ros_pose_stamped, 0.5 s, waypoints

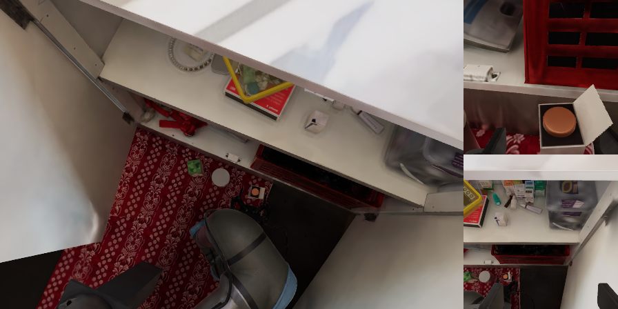R 374 -281 960, 52 1 -85, 1 -100 0, 88. L 465 -42 137, 87 14 -47, 15 -99 0, 87. Camera 385 14 1253, 16 7 -98, 39 -92 0
right_pose: {position: {x: 0.3741, y: -0.2813, z: 0.9602}, orientation: {x: -0.962, y: -0.006, z: -0.272, w: 0.002}}
right_gripper: {position: 0.0876}
left_pose: {position: {x: 0.4654, y: -0.0421, z: 0.1370}, orientation: {x: -0.855, y: -0.065, z: -0.512, w: 0.041}}
left_gripper: {position: 0.0871}

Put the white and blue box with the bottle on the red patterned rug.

left_pose: {position: {x: 0.4398, y: -0.0478, z: 0.2510}, orientation: {x: -0.854, y: -0.066, z: -0.514, w: 0.040}}
left_gripper: {position: 0.0876}
